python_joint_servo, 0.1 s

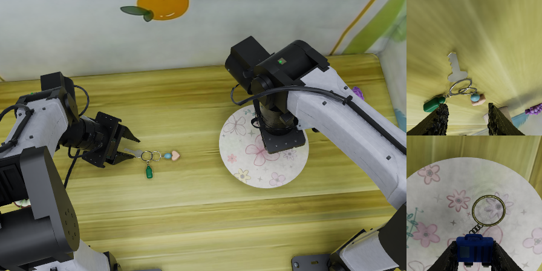R joints 31 94 81 -82 9 113, 245 -112 141, 2 -17 -98, -99 -13 1, 28. L joints 10 100 59 -53 35 -48, 283 182 45, 3 -59 -81, 85 -41 33, 34. Camera -10 52 834, 36 -3 -93, -8 -100 0
right.servo_j([0.545, 1.638, 1.421, -1.427, 0.165, 1.977])
right.gripper.move(0.028)
left.servo_j([0.182, 1.742, 1.021, -0.931, 0.617, -0.834])
left.gripper.move(0.034)

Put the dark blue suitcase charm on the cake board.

right.servo_j([0.544, 1.641, 1.416, -1.418, 0.165, 1.975])
right.gripper.move(0.017)
left.servo_j([0.182, 1.742, 1.021, -0.931, 0.620, -0.834])
left.gripper.move(0.035)
